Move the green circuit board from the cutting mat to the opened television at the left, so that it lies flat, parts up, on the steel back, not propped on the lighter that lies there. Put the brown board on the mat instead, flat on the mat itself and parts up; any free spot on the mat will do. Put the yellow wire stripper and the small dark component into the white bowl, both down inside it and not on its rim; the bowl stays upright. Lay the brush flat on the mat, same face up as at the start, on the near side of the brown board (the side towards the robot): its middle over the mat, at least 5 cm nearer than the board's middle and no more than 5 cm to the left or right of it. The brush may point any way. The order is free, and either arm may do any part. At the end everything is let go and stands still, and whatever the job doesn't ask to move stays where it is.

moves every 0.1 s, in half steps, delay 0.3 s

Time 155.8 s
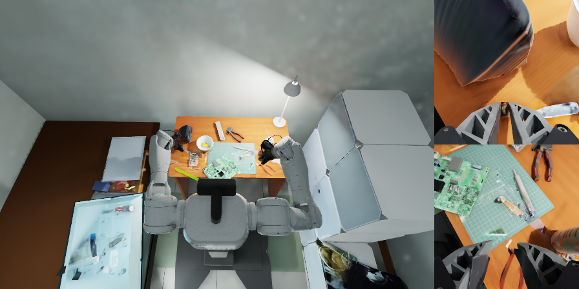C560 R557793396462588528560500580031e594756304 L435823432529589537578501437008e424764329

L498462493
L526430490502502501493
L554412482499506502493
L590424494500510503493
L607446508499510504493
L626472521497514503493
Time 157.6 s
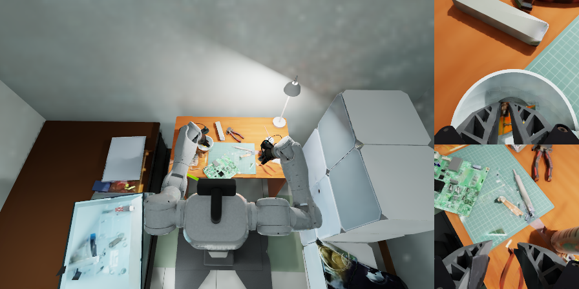C560 R557793396462588528560500580031e594756304 L477819436529591528569500428008e444761340

L500496503
L502498501
hold
L502498501500500500514
L499498502500500500509
L500500500500500500505
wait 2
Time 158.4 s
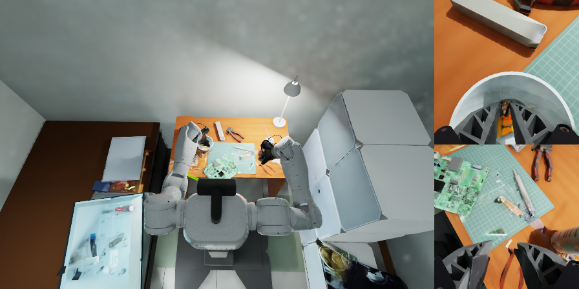C560 R557793396462588528560500580031e594756304 L477818437529591528569500428017e444761340

hold
L497480497
L494458495
L499432470503502500500
L509418442505504497500
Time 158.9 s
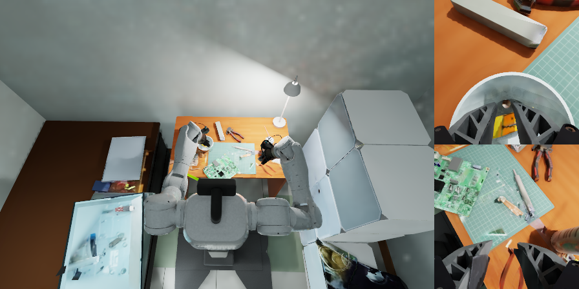C560 R557793396462588528560500580031e594756304 L477817436530591527569499428017e443762339

L533454410509506495512
L551490391510506490512
L564508376507506488515
L558506379509504489509
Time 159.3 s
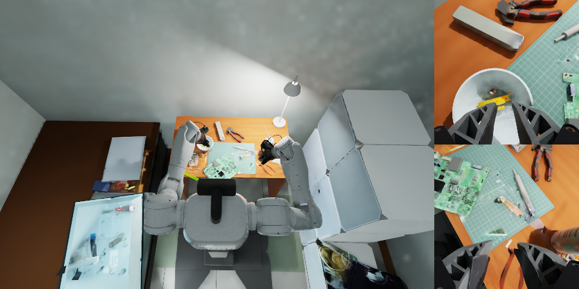C560 R557793396462588528560500580031e594756304 L481804422533589531567501426024e441767328

L559508378507504488513
L561510376507506488509
L552530393505506491508e557502368
L544548409502504494500e567488379
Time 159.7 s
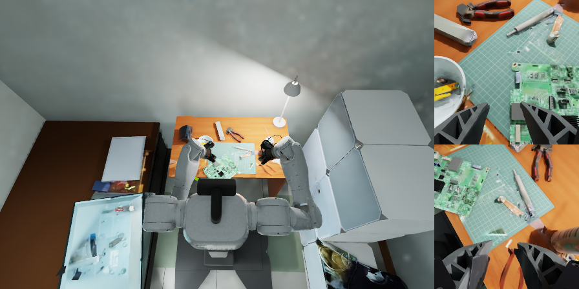C560 R557793396462588528560500580031e594756304 L491806401540585535565500424040e446774307

L524548442
L512538466
L503520487
L502508494e516496490
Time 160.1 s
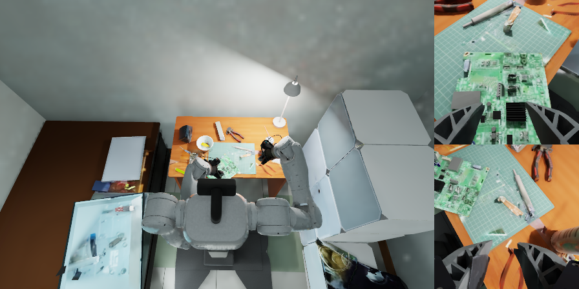C560 R557793396462588528560500580031e594756304 L500813384544582536563500422047e454775286

Le514496496
hold
hold
hold
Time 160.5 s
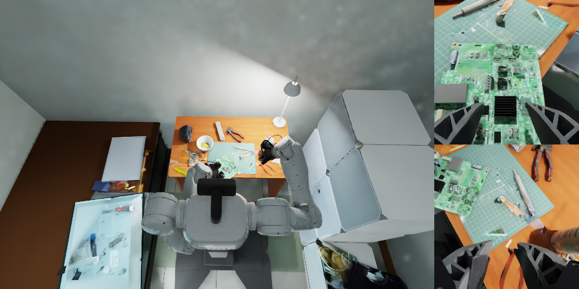C560 R557793396462588528560500580031e594756304 L500816382544582536563500422047e457774282

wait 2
L501506498497500503500
L501510498494502508500
L506508499494502508500
L503508503495502509500
L504510501494502508500
